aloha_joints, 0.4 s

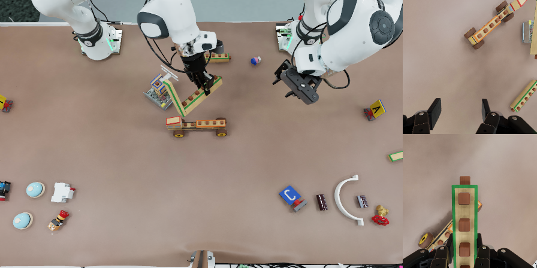R joints 37 11 19 -116 -18 147 -67, 393 28 252, 30 24 -92, 63 68 38, 32. L joints -17 -13 -3 -130 -22 113 29, 416 300 305, -15 -31 -94, -61 -72 34, 59. Camera 861 37 1038, -35 -2 -94, -1 100 -2
[-0.295, -0.231, -0.060, -2.262, -0.379, 1.968, 0.504, 0.68, 0.641, 0.190, 0.336, -2.024, -0.316, 2.573, -1.174, 0.37]

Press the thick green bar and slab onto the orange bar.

[-0.291, -0.265, -0.063, -2.299, -0.379, 1.974, 0.518, 0.67, 0.668, 0.376, 0.334, -1.720, -0.231, 2.285, -0.918, 0.00]
